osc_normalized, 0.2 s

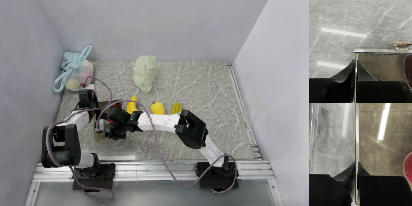R 157 218 57, -11 65 -75, 99 16 0, 3. L 338 348 65, 70 14 -70, 18 -98 -2, 3. Camera -176 36 950, 52 -3 -85, -2 -100 2

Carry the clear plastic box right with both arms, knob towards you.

[-0.007, -0.021, 0.231, 0.000, 0.000, 0.000, 1.00, -0.004, -0.020, 0.237, 0.006, -0.003, 0.000, 1.00]
